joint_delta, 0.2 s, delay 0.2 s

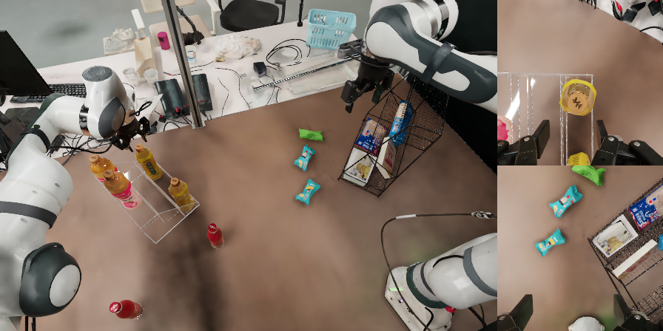R joints 8 -2 1 -93 -1 83 4, 497 -456 450, -16 -3 -99, 5 -100 2, 88. L joints -18 43 -7 -59 11 107 -54, 736 258 259, 12 4 -99, 48 -88 2, 56. Camera 52 55 1047, 50 -17 -85, -31 -95 0

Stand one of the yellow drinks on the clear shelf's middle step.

L490526509522517504494499
